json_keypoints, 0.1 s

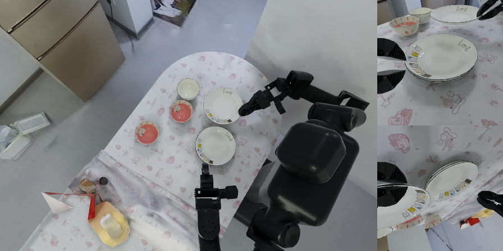R 298 -191 83, 44 77 -46, 64 9 76, 5. L 306 145 96, 39 -59 -71, -39 59 -71, 17. Camera 285 313 1278, 16 -24 -96, -84 -55 0
{"right": {"points": [245.1, -284.3, 137.9, 289.8, -192.6, 73.6, 305.5, -190.4, 92.3]}, "left": {"points": [258.7, 215.2, 181.1, 299.0, 155.5, 83.4, 313.1, 133.9, 109.3]}}

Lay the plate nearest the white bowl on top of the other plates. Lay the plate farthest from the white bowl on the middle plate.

{"right": {"points": [245.8, -265.5, 140.2, 282.4, -169.4, 77.6, 295.0, -166.3, 92.9]}, "left": {"points": [287.8, 211.9, 186.5, 327.5, 160.0, 84.1, 345.0, 137.2, 109.6]}}
